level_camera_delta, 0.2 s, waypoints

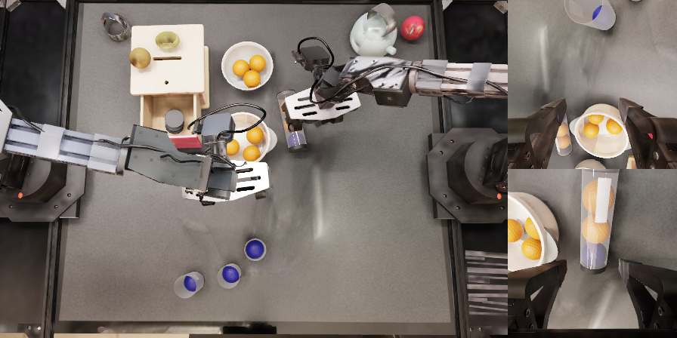R 106 864 248, -26 96 -10, 93 27 25, 55. L -19 793 102, 26 97 4, -96 26 -9, 61. Camera 943, 0 98 18, 100 0 0

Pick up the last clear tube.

R498506510497505496499 L500500500500500500501
